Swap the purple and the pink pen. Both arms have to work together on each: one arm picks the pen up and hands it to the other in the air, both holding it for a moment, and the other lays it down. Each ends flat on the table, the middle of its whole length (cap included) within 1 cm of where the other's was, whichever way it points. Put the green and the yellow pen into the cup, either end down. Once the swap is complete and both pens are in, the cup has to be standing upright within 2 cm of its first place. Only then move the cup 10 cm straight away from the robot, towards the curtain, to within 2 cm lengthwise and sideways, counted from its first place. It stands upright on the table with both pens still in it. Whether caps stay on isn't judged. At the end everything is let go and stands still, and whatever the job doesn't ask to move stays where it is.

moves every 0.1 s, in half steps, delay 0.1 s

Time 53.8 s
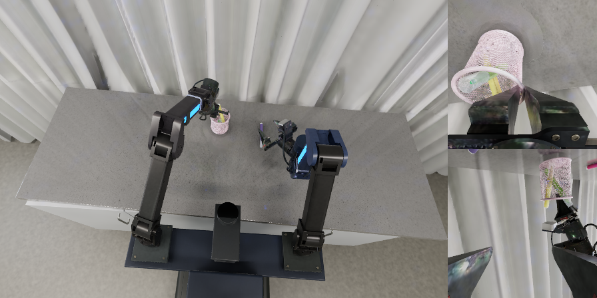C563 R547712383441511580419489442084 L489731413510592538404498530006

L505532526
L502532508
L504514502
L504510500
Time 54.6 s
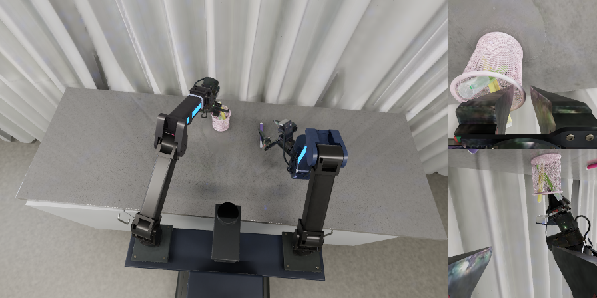C563 R547712383441511580419489442084 L490736418512592537405500530025

L500476500
L500452500
L476426501
L454410502
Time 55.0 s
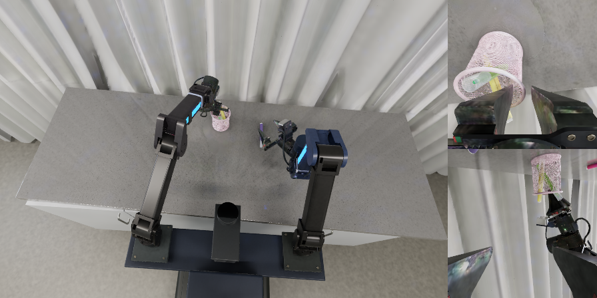C563 R547712383441511580419489442084 L489733418511592536405500530026

L442426505502500500540
L448456505500500500540
L466478500498502500540
L478486497498502500527
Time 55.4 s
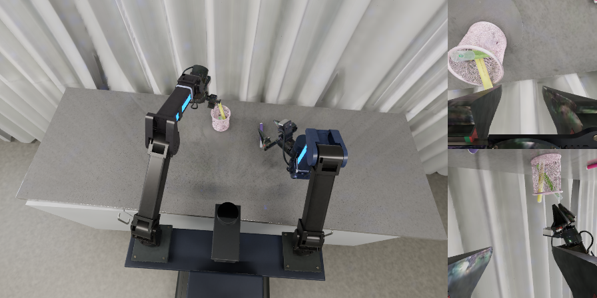C563 R547712383441511580419489442084 L480722419510592537404499529064

L482482499500502498515
L482480501502502498505
L482484501
L484486501
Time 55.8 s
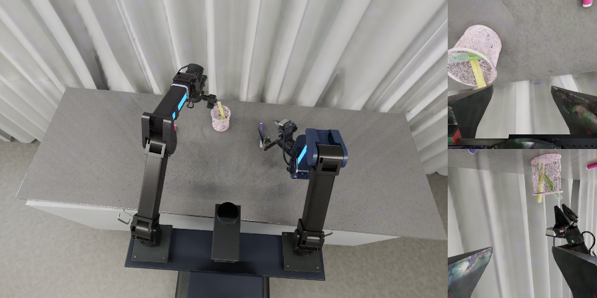C563 R547712383441511580419489442084 L476720419510592537404499529084

L486486501
L486484501
L488486503
L494488500
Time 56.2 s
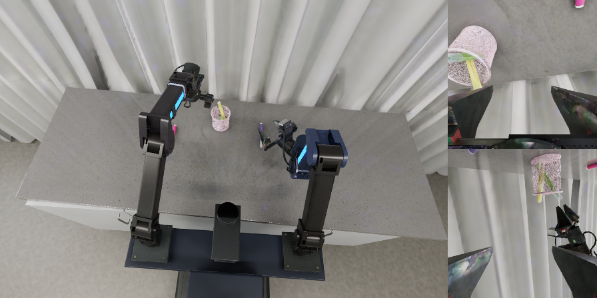C563 R547712383441511580419489442084 L473720419510592537404499529084

L500490500
L502490500
L502490500
L502490500
L500492500
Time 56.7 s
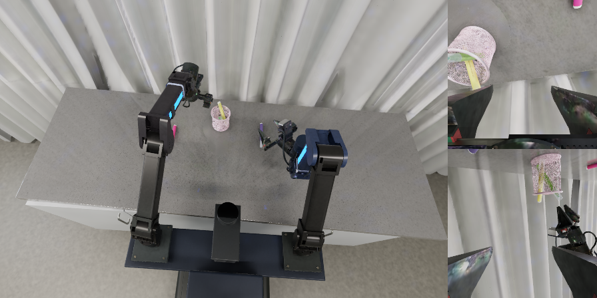C563 R547712383441511580419489442084 L473719419511592537404499529084

L500492500
L500496502
hold
hold
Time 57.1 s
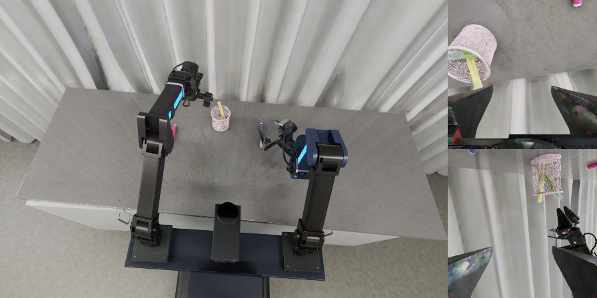C563 R547712383441511580419489442084 L473718419511592537405500530084

L500504498
L498504498
L500504498
hold
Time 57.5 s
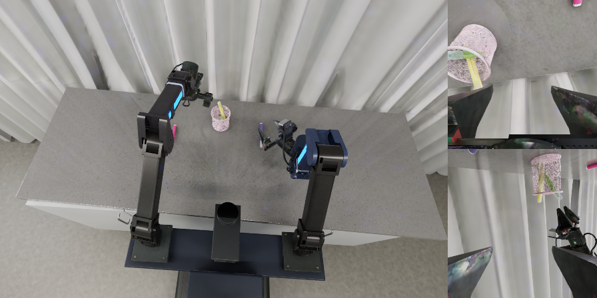C563 R547712383441511580419489442084 L473718419511592537405500530084

hold
hold
hold
hold
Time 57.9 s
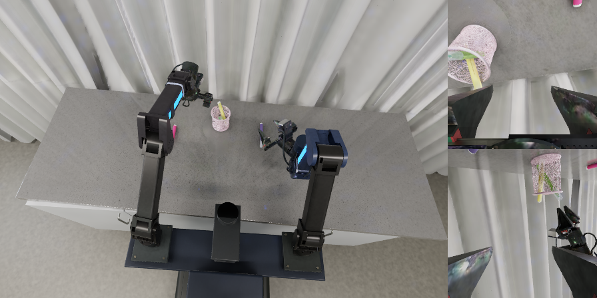C563 R547712383441511580419489442084 L473718419511592537405500530084

hold
hold
hold
hold
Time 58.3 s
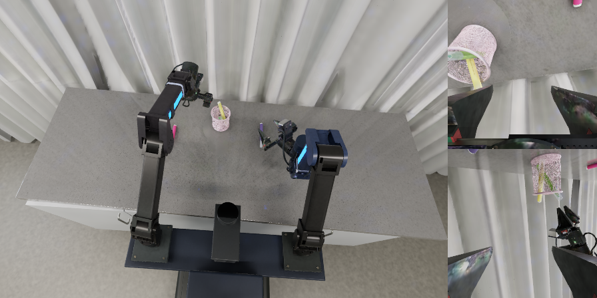C563 R547712383441511580419489442084 L473718419511592537405500530084

hold
hold
hold
hold
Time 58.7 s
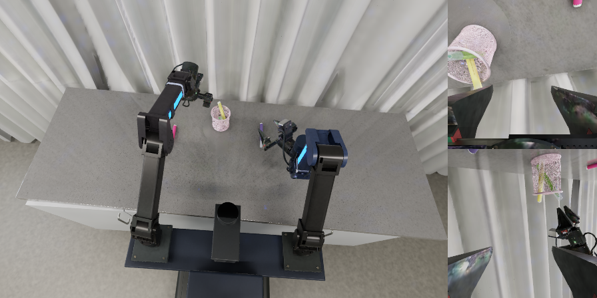C563 R547712383441511580419489442084 L473718419511592537405500530084

done
